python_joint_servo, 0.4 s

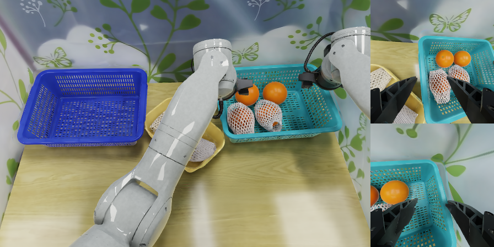R joints -18 -29 18 -72 115 57 -48, 547 -475 138, 37 -26 -89, -25 -95 18, 65. L joints 39 -118 -67 -55 -79 58 76, 542 -190 147, 39 -29 -88, -14 -96 26, 65. Camera 92 -27 772, 50 -5 -86, -10 -100 0
right.servo_j([-0.319, -0.501, 0.306, -1.265, 2.005, 1.000, -0.846])
right.gripper.move(0.065)
left.servo_j([0.673, -2.065, -1.162, -0.964, -1.379, 1.007, 1.331])
left.gripper.move(0.065)

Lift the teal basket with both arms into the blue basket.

right.servo_j([-0.262, -0.486, 0.239, -1.253, 2.015, 1.012, -0.810])
left.servo_j([0.644, -2.083, -1.124, -0.932, -1.443, 0.972, 1.480])
